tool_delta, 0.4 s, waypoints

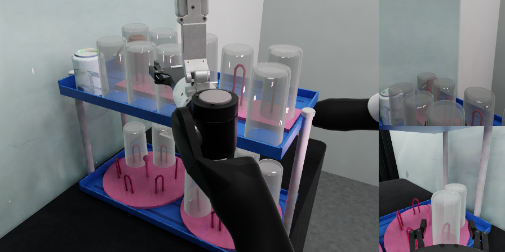R -17 493 875, -94 -1 -33, -33 0 94, 71. L -32 212 622, -24 1 97, 97 -1 24, 53. Camera 631, 0 49 87, 100 0 0

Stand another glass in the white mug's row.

R500500500500500500501 L490502499500500500489
